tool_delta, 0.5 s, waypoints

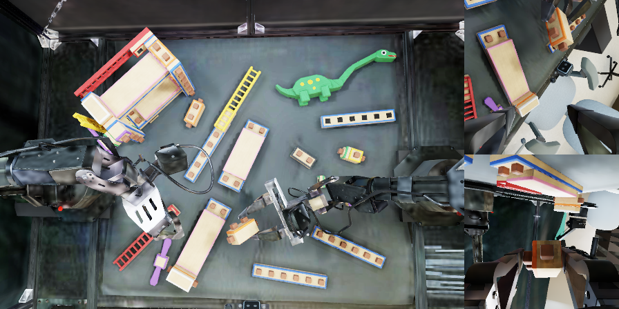R -6 732 -89, -91 14 -38, 40 11 -91, 42. L -154 625 -71, 41 78 -48, 57 -63 -53, 54. Camera 862, -6 99 10, 100 6 0

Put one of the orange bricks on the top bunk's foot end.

R457507487484458497458 L532526520481498456501
